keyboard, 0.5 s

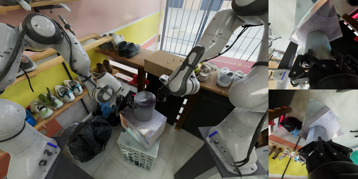R 158 663 575, -40 92 4, 8 8 -99, 0. L -7 677 564, 57 82 6, -10 0 99, 88. Camera 624, -2 69 73, 100 2 0

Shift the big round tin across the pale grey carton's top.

R> a20 r31 w24 i1 e1 j1 L> d2 r42 w23 i1 e2 l8
